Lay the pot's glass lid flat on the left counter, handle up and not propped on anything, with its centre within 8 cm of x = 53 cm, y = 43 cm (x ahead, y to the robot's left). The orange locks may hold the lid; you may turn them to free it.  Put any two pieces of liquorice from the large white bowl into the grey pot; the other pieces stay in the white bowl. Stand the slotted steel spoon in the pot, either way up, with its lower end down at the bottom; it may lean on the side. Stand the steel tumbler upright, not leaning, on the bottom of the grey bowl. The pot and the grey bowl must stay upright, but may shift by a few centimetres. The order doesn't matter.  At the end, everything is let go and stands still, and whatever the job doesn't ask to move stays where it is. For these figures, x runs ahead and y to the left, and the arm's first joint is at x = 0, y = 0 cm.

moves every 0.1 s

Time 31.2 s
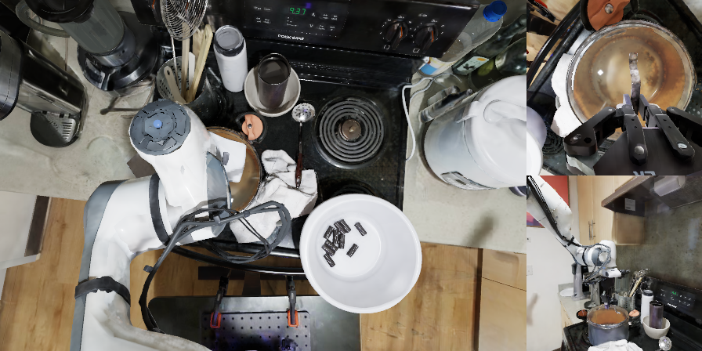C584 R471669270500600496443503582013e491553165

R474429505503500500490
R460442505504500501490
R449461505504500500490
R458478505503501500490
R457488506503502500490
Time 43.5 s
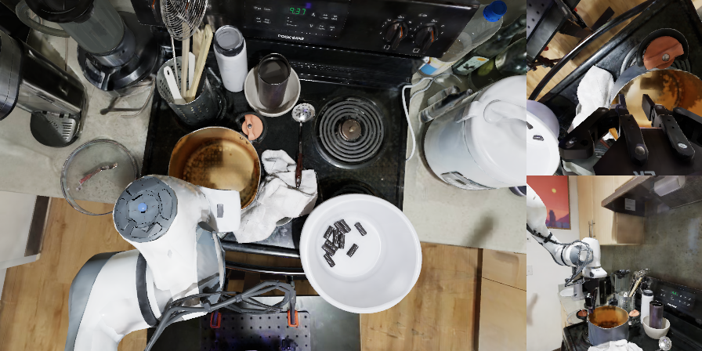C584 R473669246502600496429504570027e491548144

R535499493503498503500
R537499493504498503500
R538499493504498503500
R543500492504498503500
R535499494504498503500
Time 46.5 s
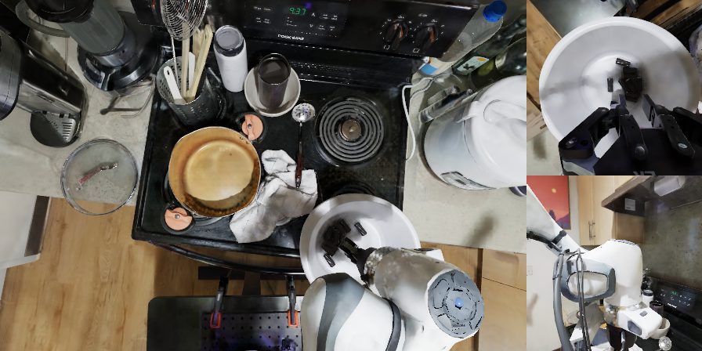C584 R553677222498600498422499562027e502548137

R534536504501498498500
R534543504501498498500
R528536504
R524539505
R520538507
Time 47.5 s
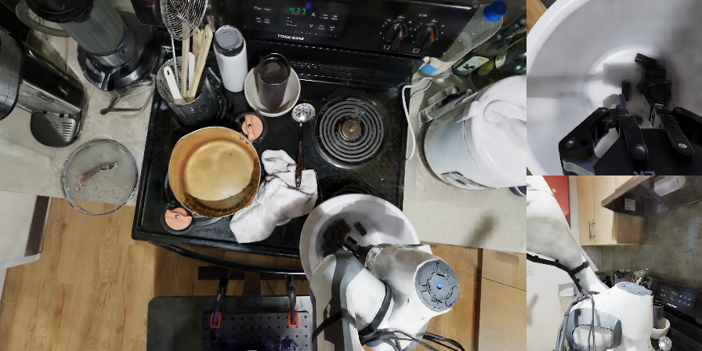C584 R561700220498600497421500561027e509552158

R513517508503500498500
R512515508503500498500
R511514508503500498500
R511514507
R511514507
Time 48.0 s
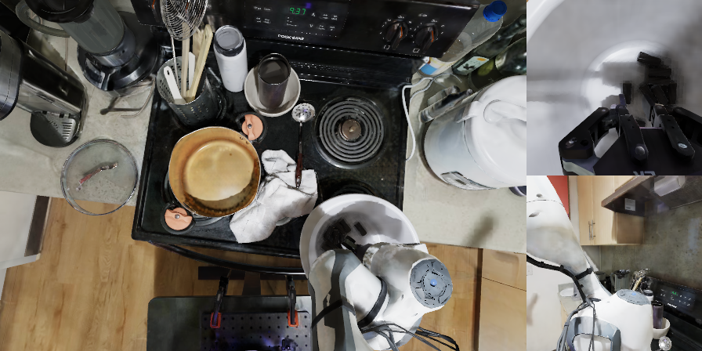C584 R561704220498600498421500561027e510553162

R511511506
R512508506
R512505506
R512504506
R512503506
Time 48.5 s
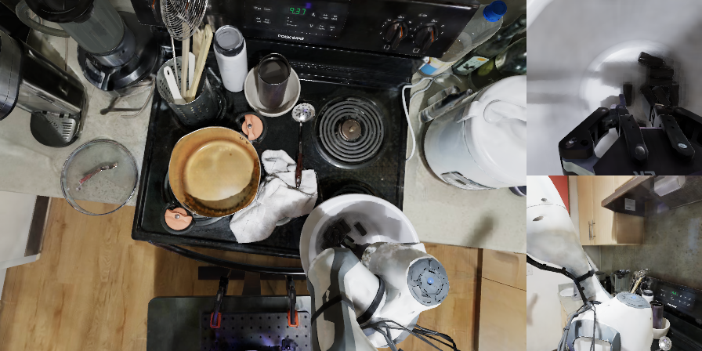C584 R561705220499600498421500561027e511554163

R511503506
R510503505
R507503503
R503502502
hold
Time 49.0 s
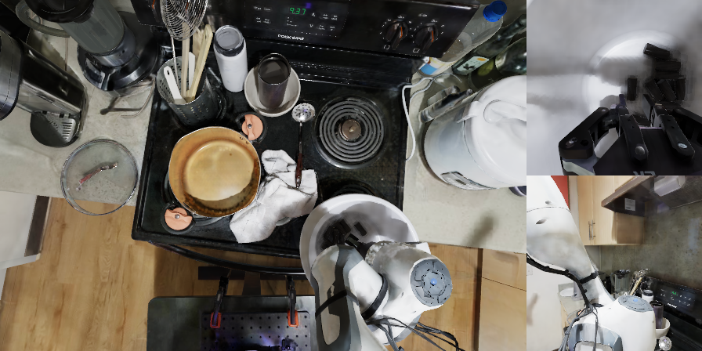C584 R564706222500600500421500561027e512555165

hold
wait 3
R499504500
R499508500
R499508500
R500511499
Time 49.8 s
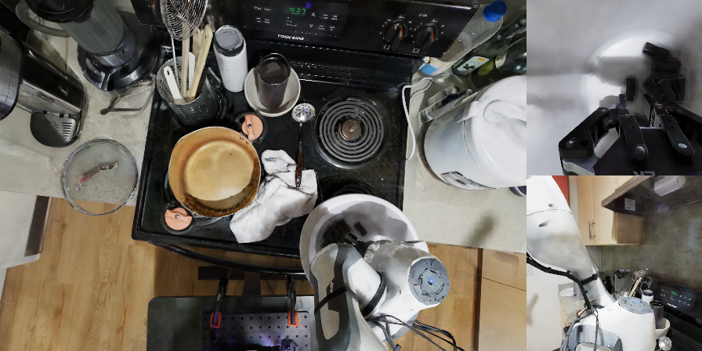C584 R564708222500600500421500561027e512555166

R500512498
R501512498
R501512499
R501512499
R501511500
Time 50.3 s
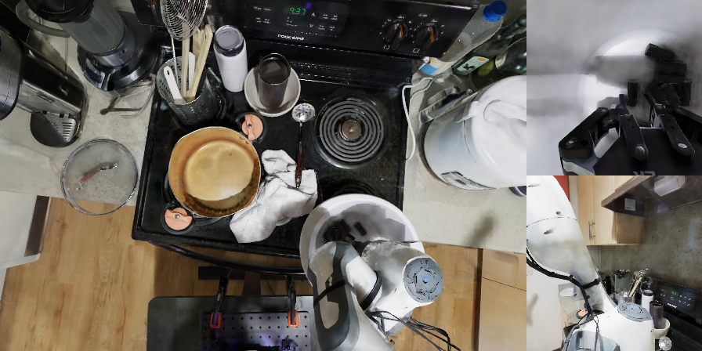C584 R563711222500600500421500561027e513557169

R501508500
R502506500
R502503500
R502502500
hold
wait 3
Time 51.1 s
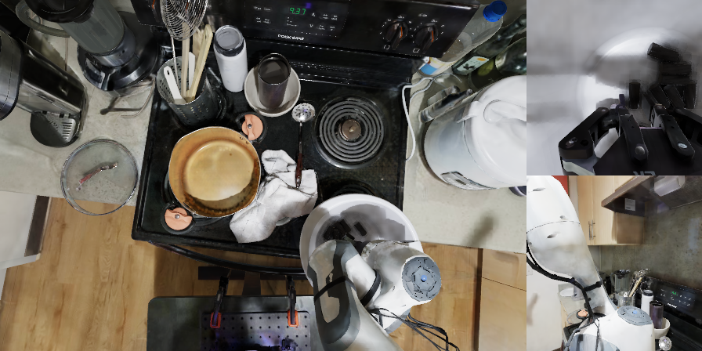C584 R564713222500600500421500561027e514557171

hold
hold
hold
hold
R500499500500500500473
R500499500500500500473
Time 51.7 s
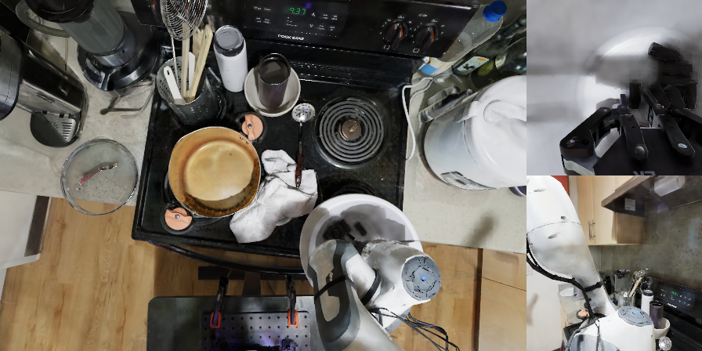C584 R564713222500600500421500561019e514558171

R500499500500500500476
R499500500500500500485
R499500500500500500487
R499500500500500500487
R499500500500500500487
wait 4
R500485500
R500470500
R497447501499499500490
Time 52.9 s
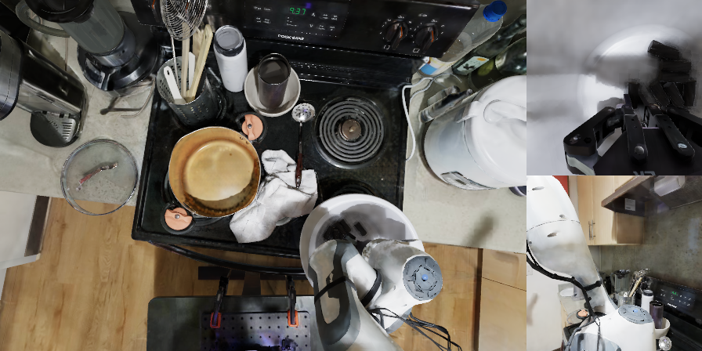C584 R565711222501600500420501560014e513557168

R492427501
R481416505
R471412508
R456422513500501501490
R447433517
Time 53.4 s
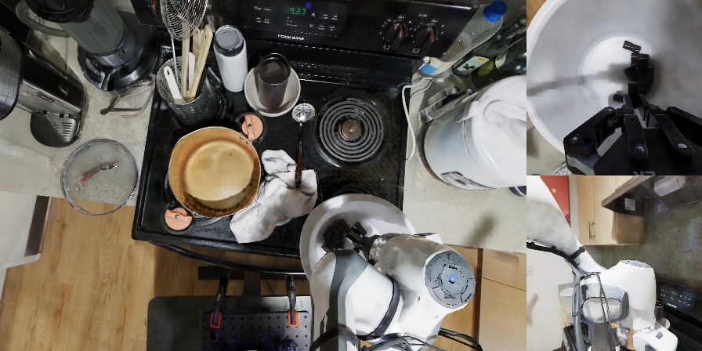C584 R558685228500600500419500559014e506549150

R445452518
R448468516
R454479514
R468487508
R469490509498501499490
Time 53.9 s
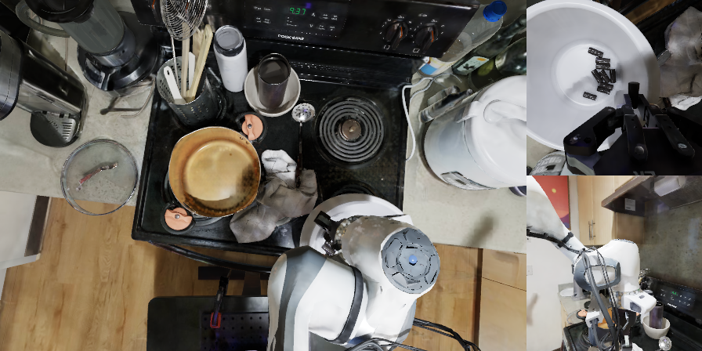C584 R540675237499600501419499558014e500548141

R467490511
R461489515
R467489512
R465489513
R464490514498502500490
